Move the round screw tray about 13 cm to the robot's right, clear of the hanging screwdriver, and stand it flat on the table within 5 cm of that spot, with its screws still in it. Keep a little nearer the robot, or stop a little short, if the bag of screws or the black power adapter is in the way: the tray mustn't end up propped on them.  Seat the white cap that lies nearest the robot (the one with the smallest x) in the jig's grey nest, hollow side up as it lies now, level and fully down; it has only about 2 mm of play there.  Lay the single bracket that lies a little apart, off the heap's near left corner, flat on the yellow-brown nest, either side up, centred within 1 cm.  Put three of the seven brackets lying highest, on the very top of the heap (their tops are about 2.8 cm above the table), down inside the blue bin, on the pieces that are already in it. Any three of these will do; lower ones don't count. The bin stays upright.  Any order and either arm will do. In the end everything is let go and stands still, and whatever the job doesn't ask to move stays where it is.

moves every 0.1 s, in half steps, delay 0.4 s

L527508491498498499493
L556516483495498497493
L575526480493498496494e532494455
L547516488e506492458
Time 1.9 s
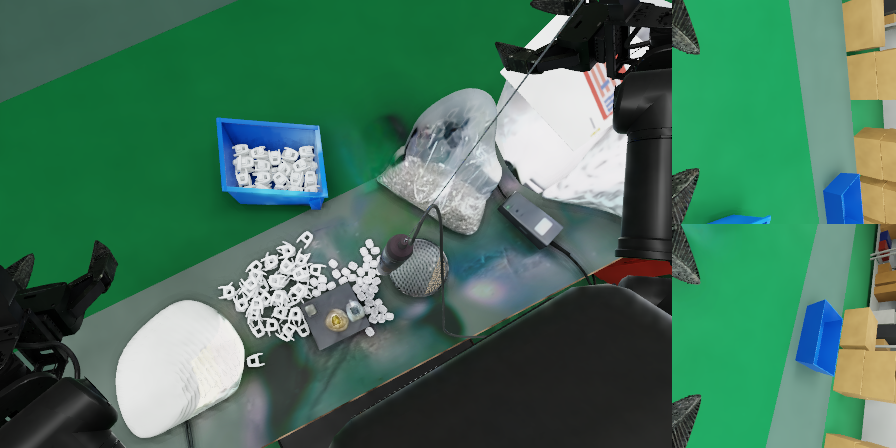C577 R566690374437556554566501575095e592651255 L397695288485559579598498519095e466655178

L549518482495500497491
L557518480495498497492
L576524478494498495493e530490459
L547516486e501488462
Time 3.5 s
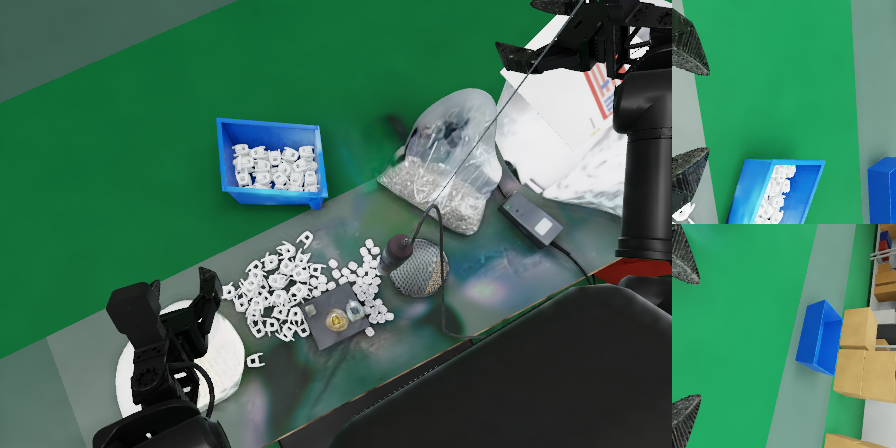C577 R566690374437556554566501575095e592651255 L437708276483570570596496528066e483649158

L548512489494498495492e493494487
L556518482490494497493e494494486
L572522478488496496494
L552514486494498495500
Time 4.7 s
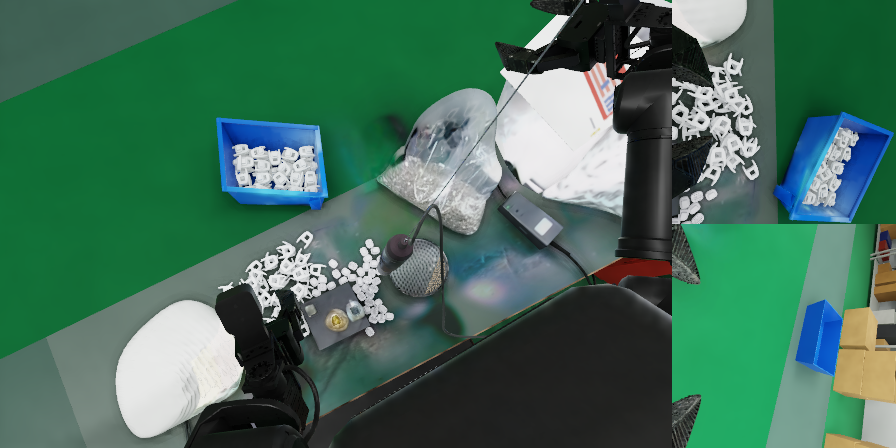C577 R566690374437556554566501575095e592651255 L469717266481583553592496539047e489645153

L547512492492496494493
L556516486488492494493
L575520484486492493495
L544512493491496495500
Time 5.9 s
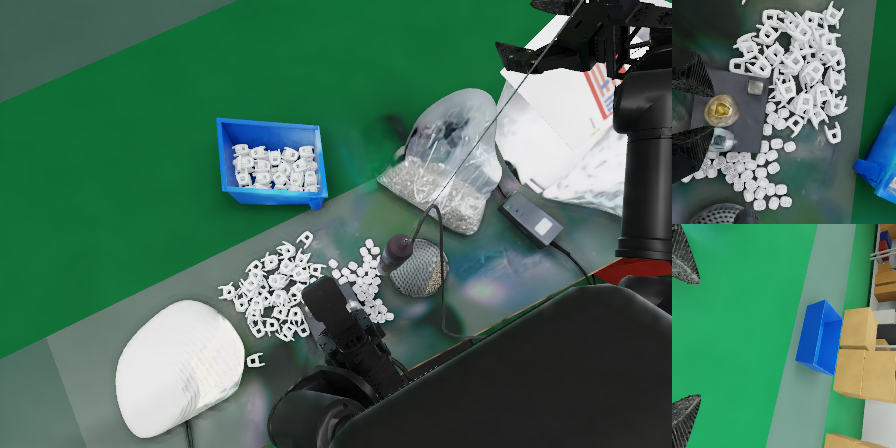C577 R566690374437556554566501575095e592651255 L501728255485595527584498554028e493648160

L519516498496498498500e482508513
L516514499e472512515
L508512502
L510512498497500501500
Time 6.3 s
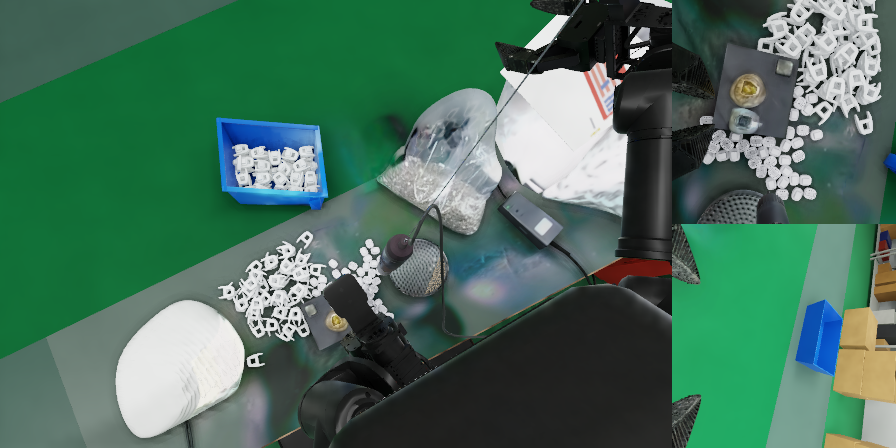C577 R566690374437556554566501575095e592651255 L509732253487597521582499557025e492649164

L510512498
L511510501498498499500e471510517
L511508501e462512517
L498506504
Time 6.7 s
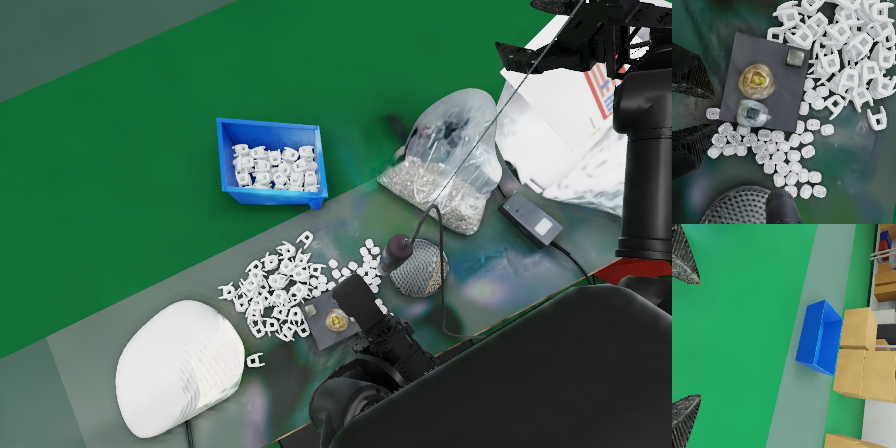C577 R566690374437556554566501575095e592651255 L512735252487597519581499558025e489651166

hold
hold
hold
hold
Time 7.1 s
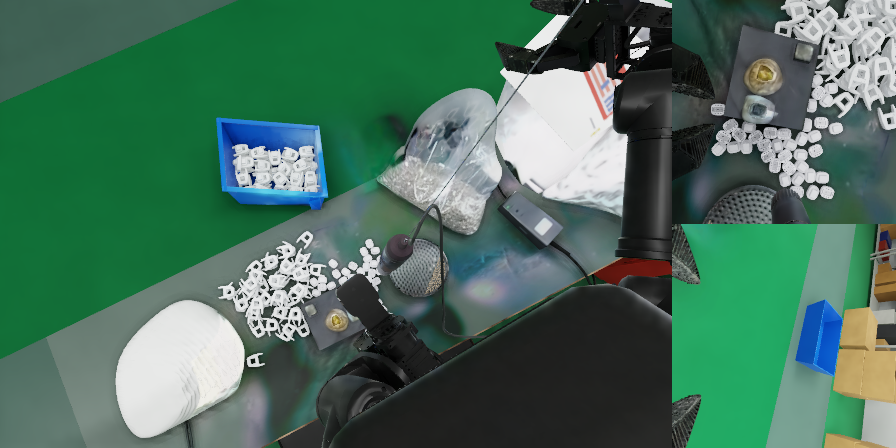C577 R566690374437556554566501575095e592651255 L514737252488598517580500559025e486652168

L497516496505500503500
L496526496508502506500
L498526486505502507500
L502522492e475504505
L504520493e471506512
L496518503
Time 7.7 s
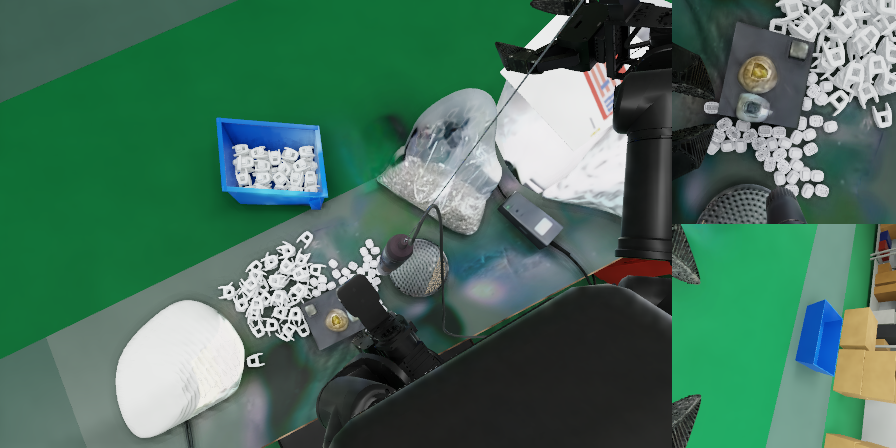C577 R566690374437556554566501575095e592651255 L513738253486597520581499559025e485652168

L501514503
L502514501
L501512503e482504513
L503510504e479506514
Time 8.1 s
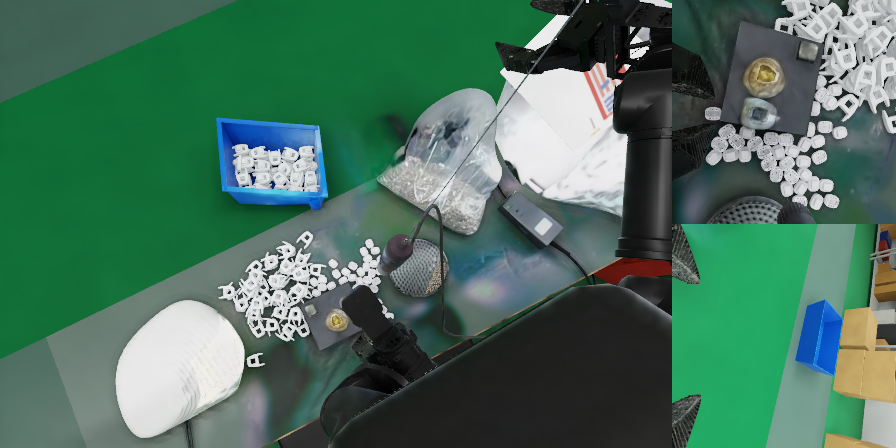C577 R566690374437556554566501575095e592651255 L513743251484596522581500559025e481653168

L496506503
hold
L502500501501500498484
L502500501501500498484
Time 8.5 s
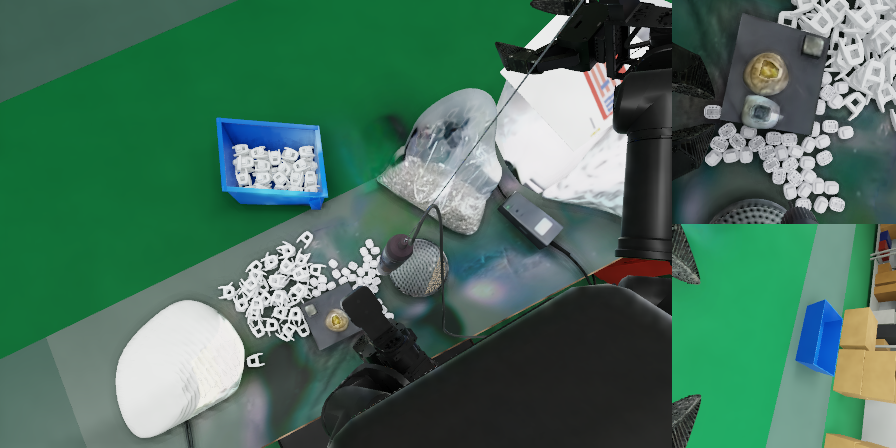C577 R566690374437556554566501575095e592651255 L514746251484596522581500559025e480653170

L500500500500500500488
hold
hold
hold
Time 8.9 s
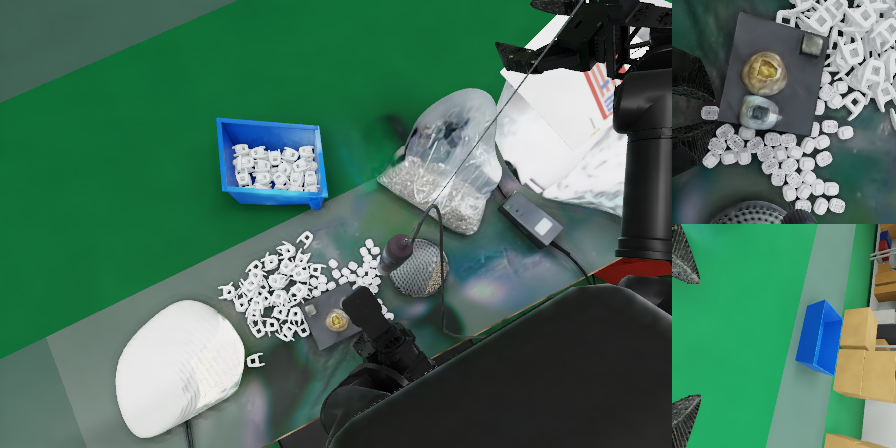C577 R566690374437556554566501575095e592651255 L513746251484596522581500559016e478654171

L502500501500500500504
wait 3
L500476500500504500500
L499454502
L493450510503510499500
L486458518500514500500
L476478526499514502500
L477490533502512501500
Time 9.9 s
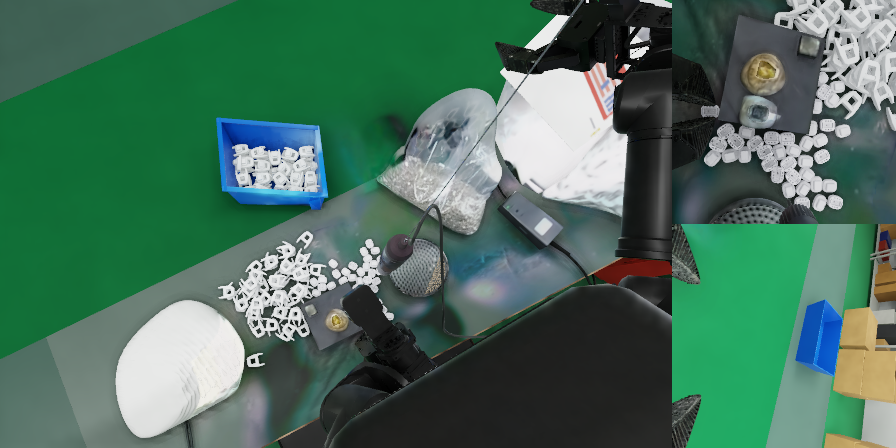C577 R566690374437556554566501575095e592651255 L513743252484596522582500558012e478654171

L476498526502510501500
L480500521502508501500
L487500513
L491504509500504500500e478502516
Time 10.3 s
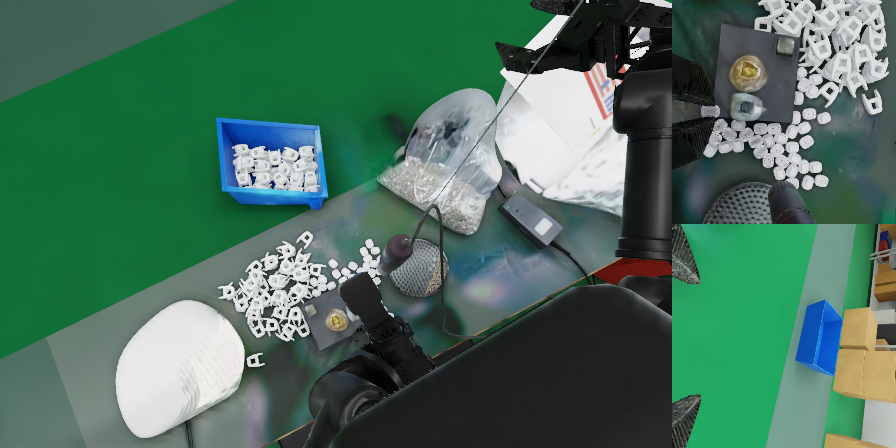C577 R566690374437556554566501575095e592651255 L512737255487596523587500550012e474654172

L492508507500506500500e476502517
L486510511501506503500
L490508511499506502500
L491508509
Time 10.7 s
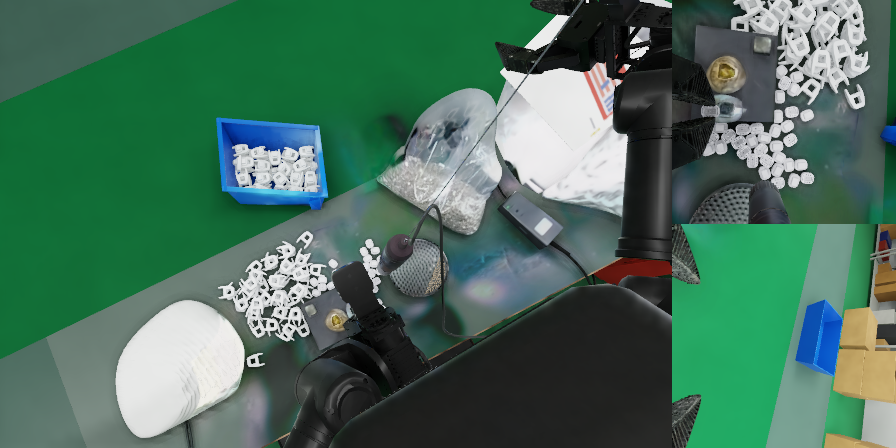C577 R566690374437556554566501575095e592651255 L509736259488596525589499546012e471654175

L493506505
L497502501
hold
hold
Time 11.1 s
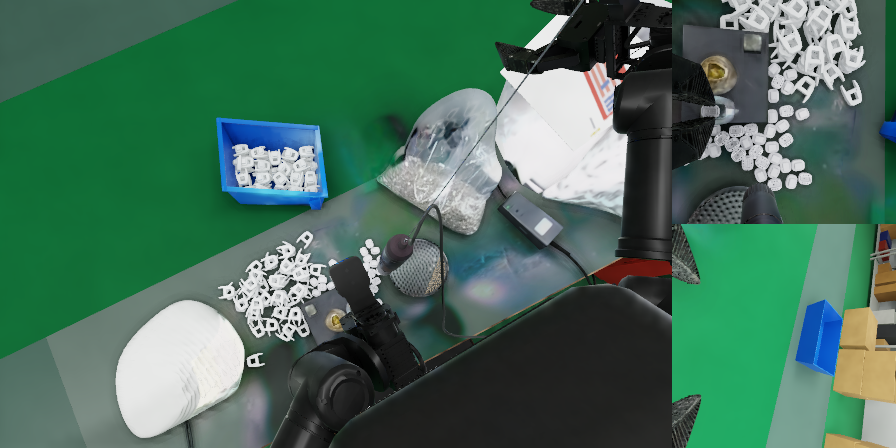C577 R566690374437556554566501575095e592651255 L507738261488596525590500543012e468655178

L498504499
L498506499
L498510499
L500514500
L500510500
Le491500504
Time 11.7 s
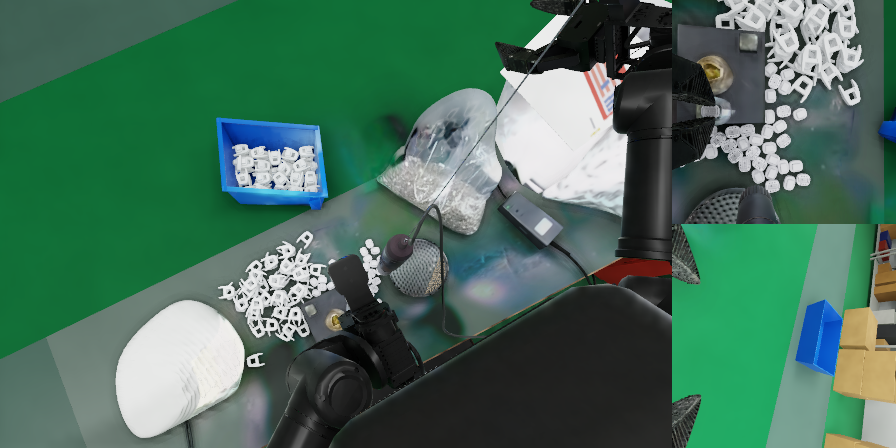C577 R566690374437556554566501575095e592651255 L507739261488596525591500543012e467655179

hold
L496502498
L496502498
L496502498
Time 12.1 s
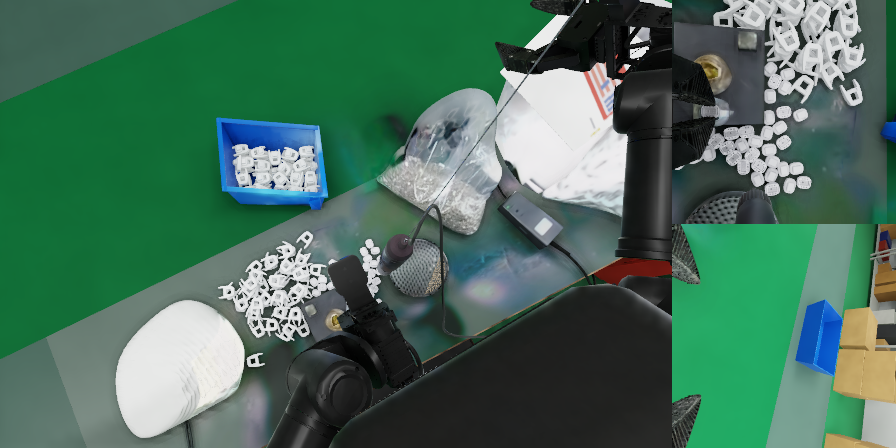C577 R566690374437556554566501575095e592651255 L507740261488596525590500543012e467655179

L496502498
L496502498
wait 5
L499502497500502500514
L499502497500502500511
L498500499500500500508
L500500500
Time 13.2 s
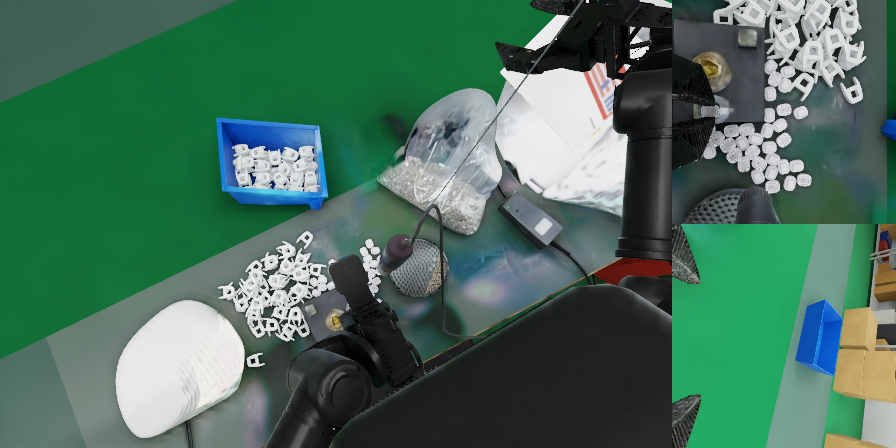C577 R566690374437556554566501575095e592651255 L507740261489596525591500542012e466655180

hold
hold
hold
L496478498500504500500
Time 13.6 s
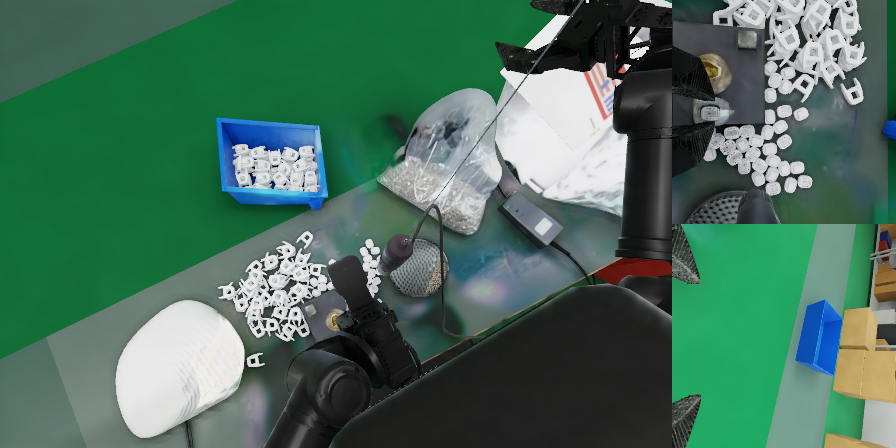C577 R566690374437556554566501575095e592651255 L507741261489596525591500542021e466655180

L493458496497508501500
L482466495495522502500
L473482495494534504500
L460492495495536506507
L464492495494536504507
L467494494494536504507
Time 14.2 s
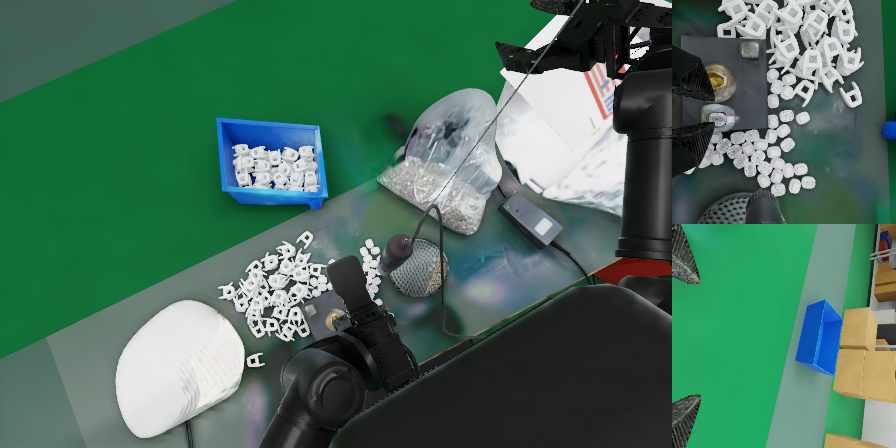C577 R566690374437556554566501575095e592651255 L506737259489597523593501537021e463654180

L464494495493536505500
L468494493493536505505e471492526
L464496495493536505500e473490527
L466498492491536504500
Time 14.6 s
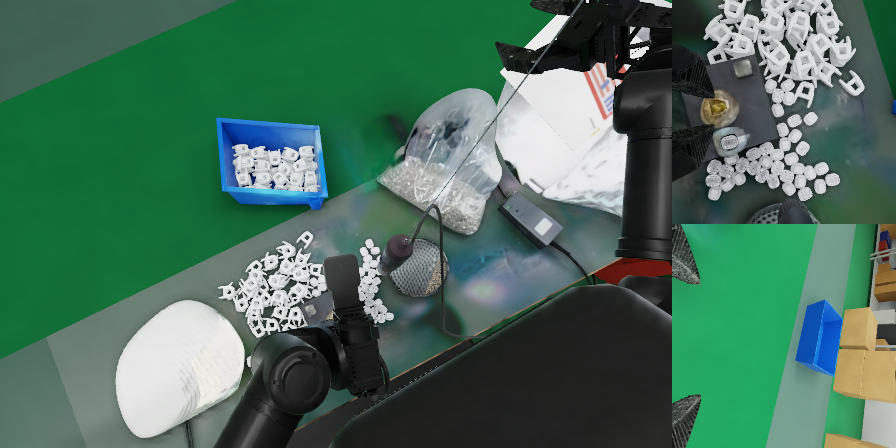C577 R566690374437556554566501575095e592651255 L498736256492598519599506512027e454653184

L463496493493536505500
L466496492493536505500
L466496492491538504500
L466498492491538504505e450468551
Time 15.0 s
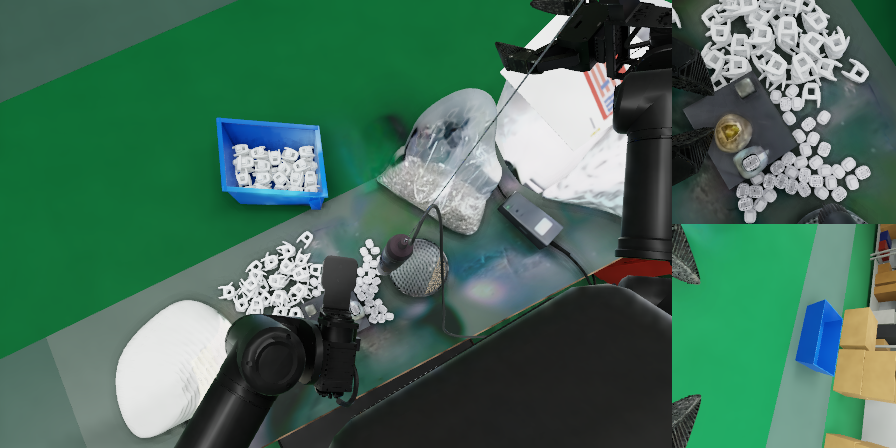C577 R566690374437556554566501575095e592651255 L492735253493599515598509485032e447651189

L463498493493536505505e447462552
L459498493494538508500
L462496492493538505500
L467496490491538504500
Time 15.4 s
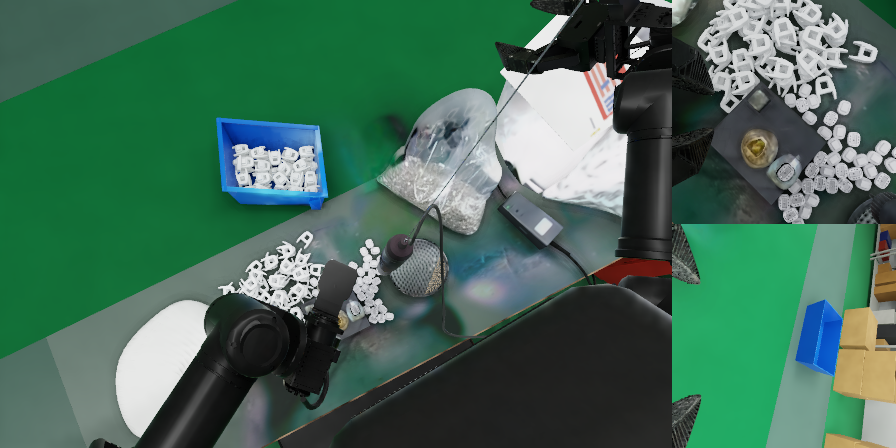C577 R566690374437556554566501575095e592651255 L485735250494599509591510459033e440647196

L464496491493538505500e459452553
L467498490493538505500e459446558
L459498493494538508500
L462496490492538507500
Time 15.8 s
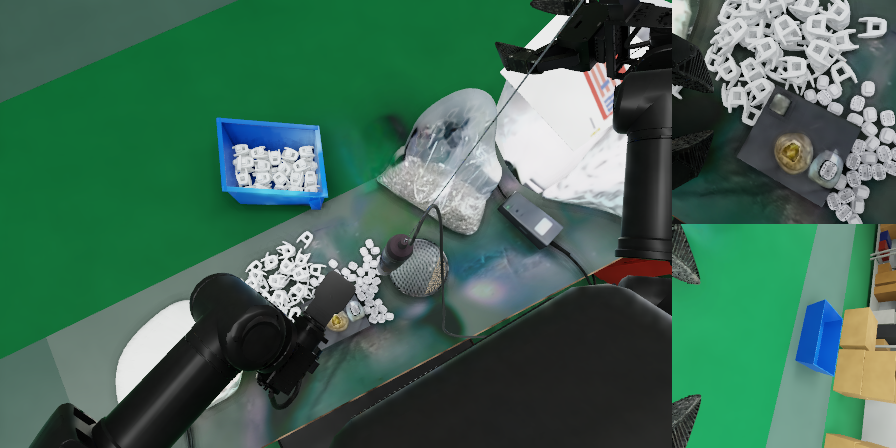C577 R566690374437556554566501575095e592651255 L477736246492600505577509436036e432640204

L464496486491538504500e475442559
L465500489491538504500e480438562
L464502495495534506500
L481500497496526504500
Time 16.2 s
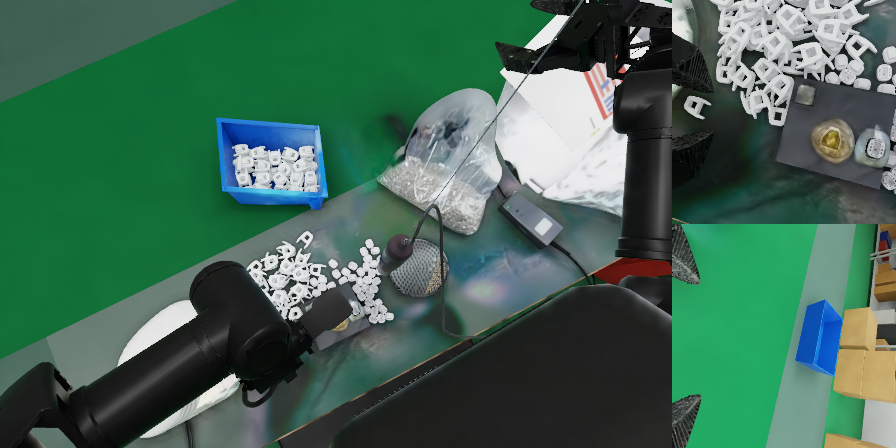C577 R566690374437556554566501575095e592651255 L470736243489599501557507418036e425631214

L491506495496520503500
L497510501497516501500
L497512496496514500500e511480535
L496512500497512501500e513480536
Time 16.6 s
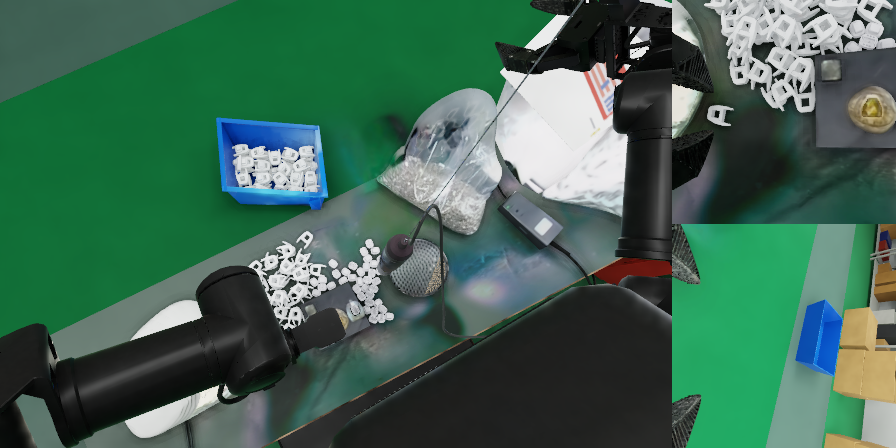C577 R566690374437556554566501575095e592651255 L463737241486599498537503407036e422622223

L492512503498514504500
L494512499496514503500
L501508498497508501500
hold
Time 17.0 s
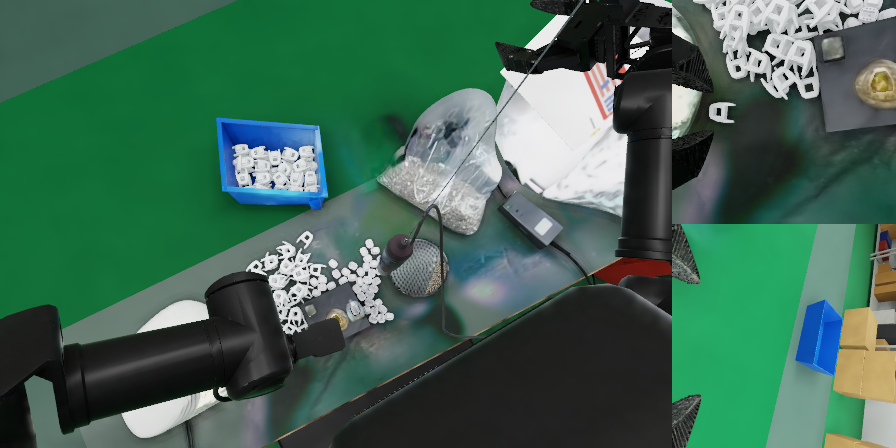C577 R566690374437556554566501575095e592651255 L462739240485599497528501404036e423619228

hold
L504500500
L504500500
hold
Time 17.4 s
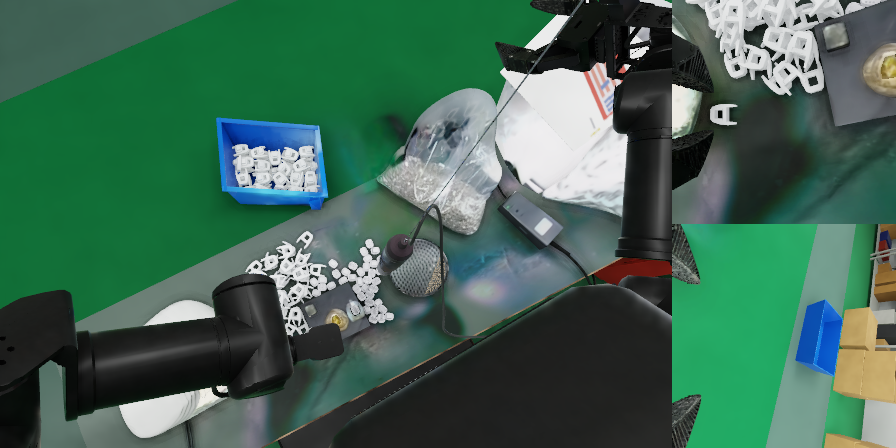C577 R566690374437556554566501575095e592651255 L460741240483598496521500402036e425617232

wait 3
L501508498
L502516496
L501520494
L501518494
L501516494
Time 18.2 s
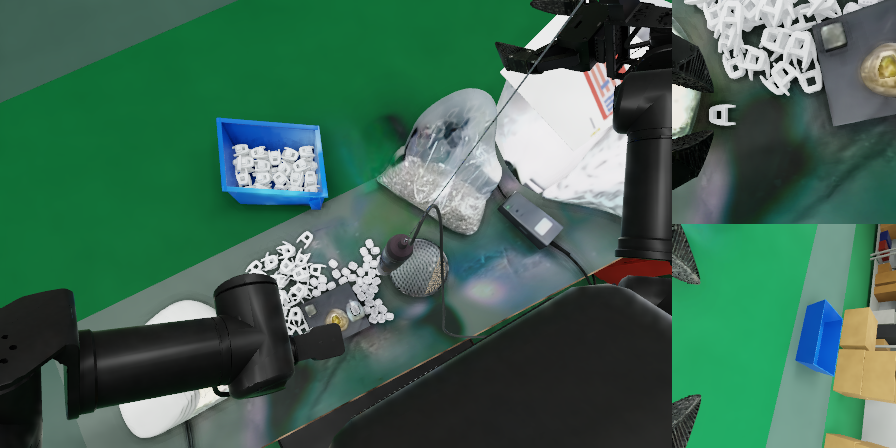C577 R566690374437556554566501575095e592651255 L461741240483599496521500402037e425617232

L500514496
L500514496
L499512497
L500508496
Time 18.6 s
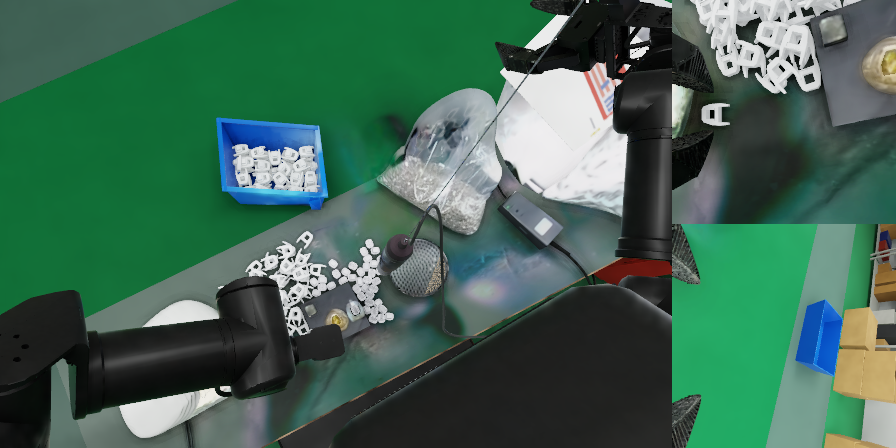C577 R566690374437556554566501575095e592651255 L461744240483599497521500402037e426619232

L502504496
L501502498500502500479
L501502498500502500479
L501500498500500500484
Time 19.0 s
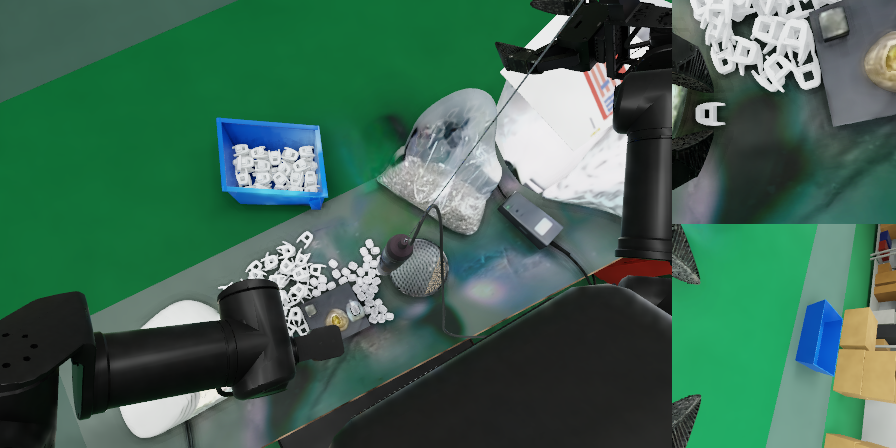C577 R566690374437556554566501575095e592651255 L461746240483598497521500402037e427620232

L502500501500500500494
L500500500500500500495
L501500498500500500495
L501500498500500500495
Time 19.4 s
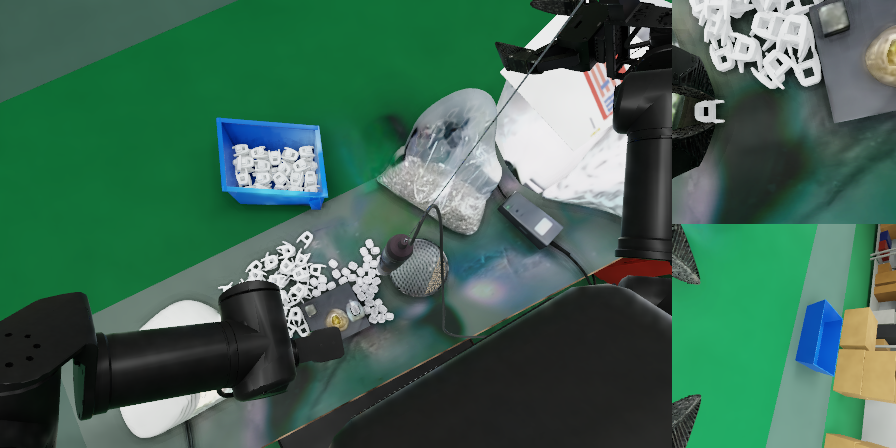C577 R566690374437556554566501575095e592651255 L461747239483598496520500402022e427620232

L498500499500500500505
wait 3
L503470499500488500500
L506438501500476500500
L520440514501466498500
L531456518501462498500
L537476519501460498500
L540490518501460498500e519522498
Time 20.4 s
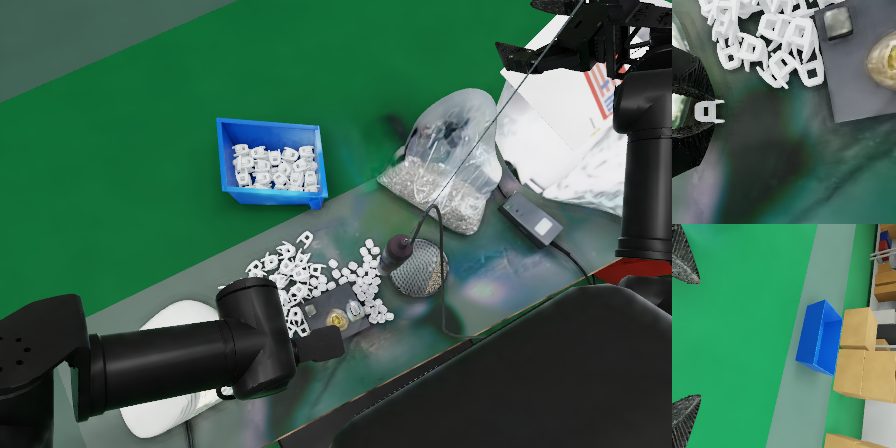C577 R566690374437556554566501575095e592651255 L461743238483598495526500403021e426620231

L540496518500460500500e521514511
L538496526500462500500
L539496524501460498500
L539498520501460498500
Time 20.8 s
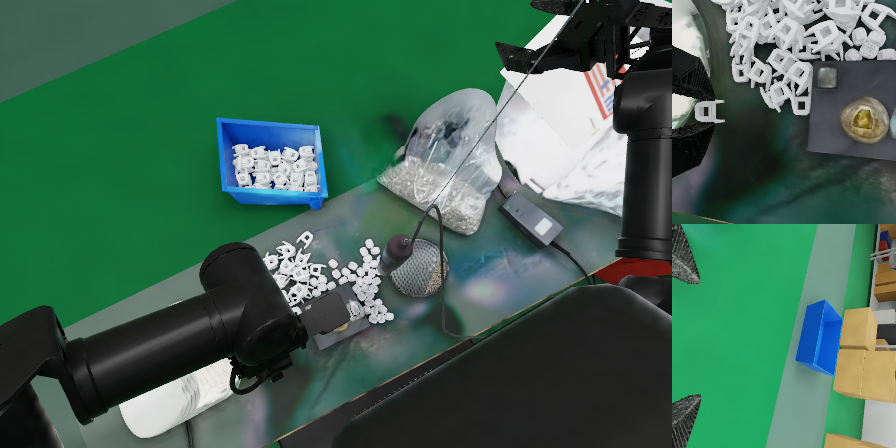C577 R566690374437556554566501575095e592651255 L467735241485598491550500414021e425623227

L540498518500460500500e515506510
L541498521500460500500e515504510
L536500523501462503500
L537500521500462500500
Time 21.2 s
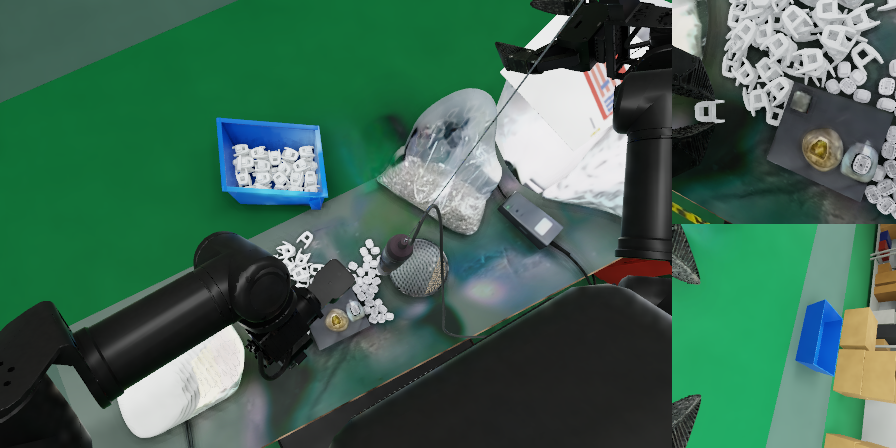C577 R566690374437556554566501575095e592651255 L473733245488598488570500429021e429626227

L541502516499462497500
L539502520500462500500
L540502518500462500500
L543502517500462500500
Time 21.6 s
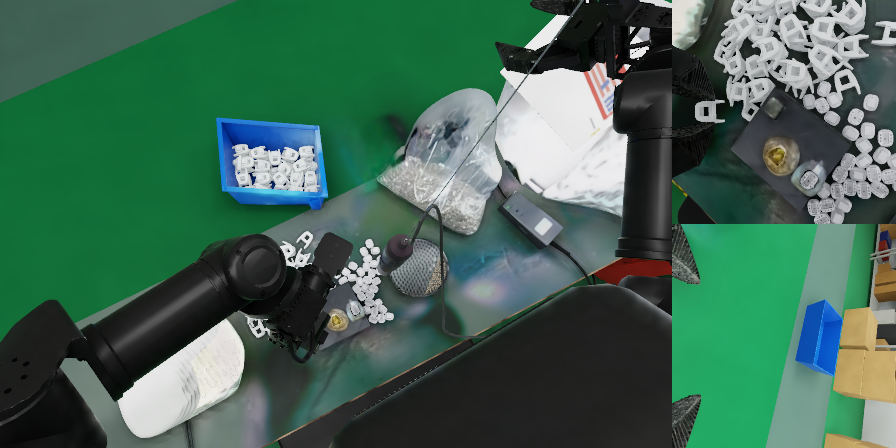C577 R566690374437556554566501575095e592651255 L482733249492598484589500455021e432628228

L539504515500462500500
L538502513501466498500
L528502507499476497500
L521508504498486499500
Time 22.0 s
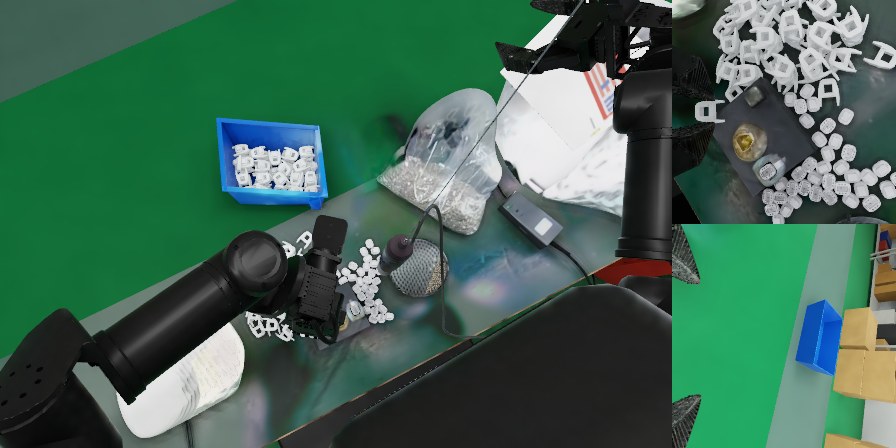C577 R566690374437556554566501575095e592651255 L489733253497598483598500481021e434632226

L512514506500488500500
L513514505500490500500
L510514503500492500500e505498507
L512514504500492500500e506498510
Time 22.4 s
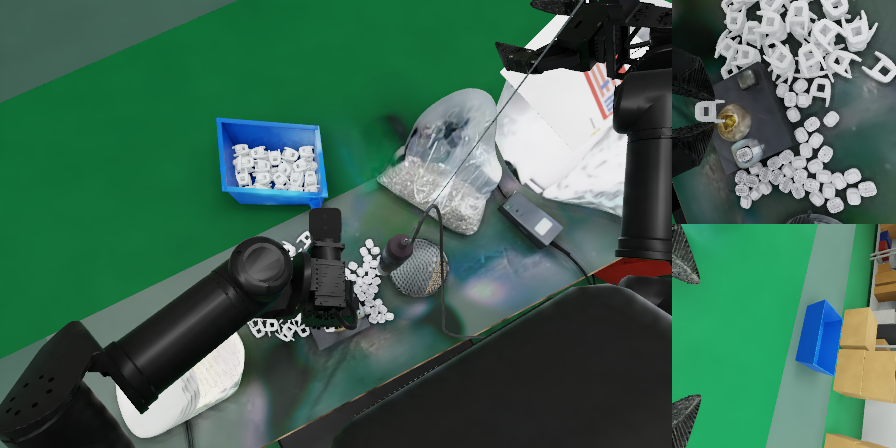C577 R566690374437556554566501575095e592651255 L495733256501598483600500502021e436635224

L504508504
L503508504
L504510502
L500508500
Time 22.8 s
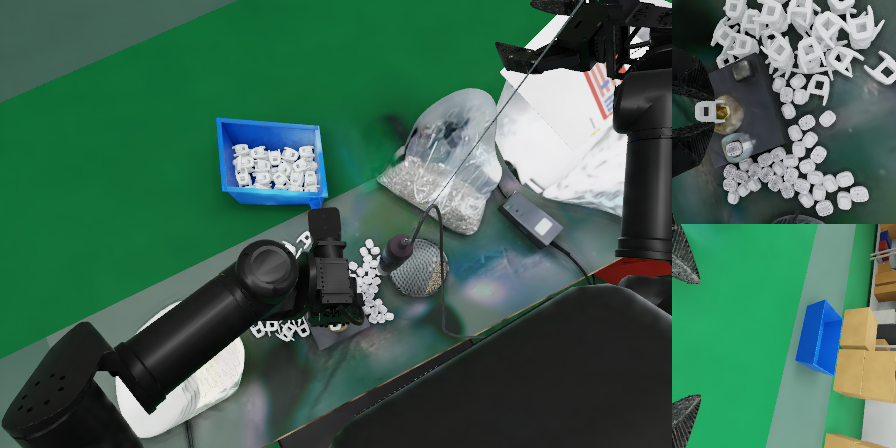C577 R566690374437556554566501575095e592651255 L498736256502598483600500509021e437636224

hold
hold
hold
L503502499500500500516
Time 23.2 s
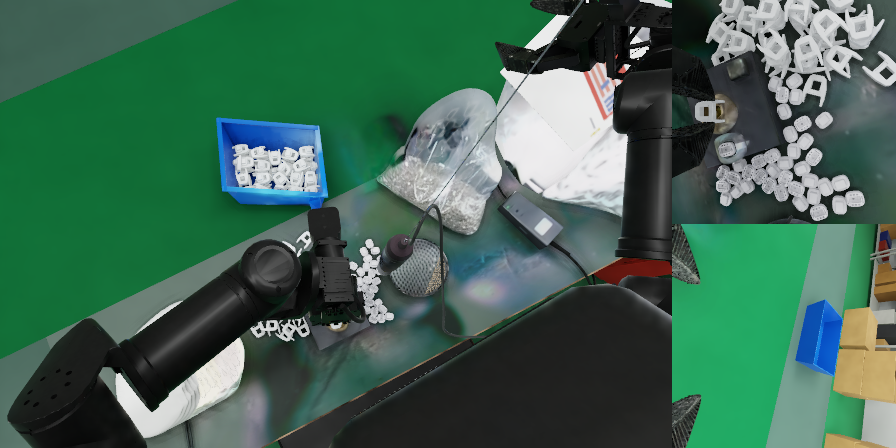C577 R566690374437556554566501575095e592651255 L498738257502598483599500510021e438636225

L503500499500500500516
L503500499500500500513
L502500501500500500505
hold
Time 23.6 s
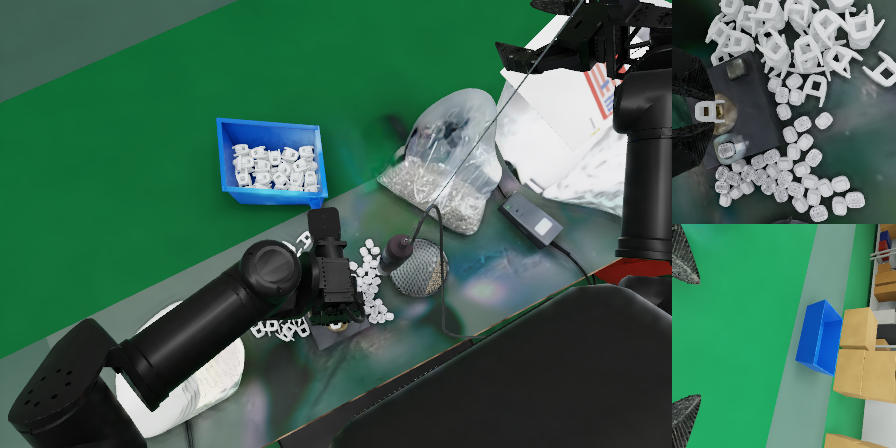C577 R566690374437556554566501575095e592651255 L498738257502598483599500510022e438636225

hold
hold
hold
L496478500
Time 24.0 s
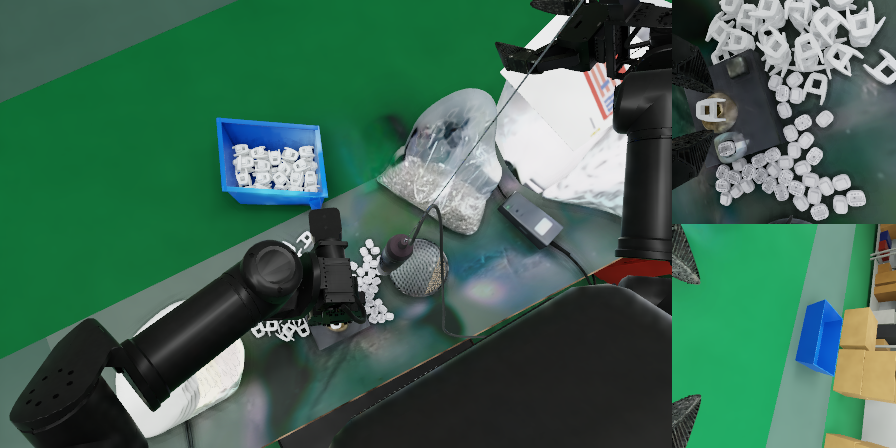C577 R566690374437556554566501575095e592651255 L498738257502598483599500510036e438636225

L493458501503500499500
L462466512515500501500
L435486518524502501500
L435496509521502502500
L436496510521502502500
L435496514524502501500
